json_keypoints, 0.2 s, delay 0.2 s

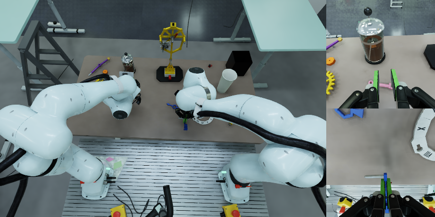R 272 -99 67, -30 5 -95, -4 -100 -4, 5. L 521 237 109, 91 3 -41, 3 -100 0, 25. Camera -143 27 1050, 44 0 -90, 3 -100 1
{"right": {"points": [308.1, -104.5, 180.9, 272.0, -86.2, 67.2, 271.1, -111.4, 66.3]}, "left": {"points": [412.0, 233.4, 159.1, 521.9, 213.8, 109.4, 520.5, 259.3, 109.3]}}

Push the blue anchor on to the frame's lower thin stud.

{"right": {"points": [250.6, -137.2, 186.5, 225.4, -108.2, 72.4, 225.0, -128.3, 69.1]}, "left": {"points": [412.1, 233.3, 159.2, 521.9, 213.5, 109.4, 520.5, 259.6, 109.3]}}
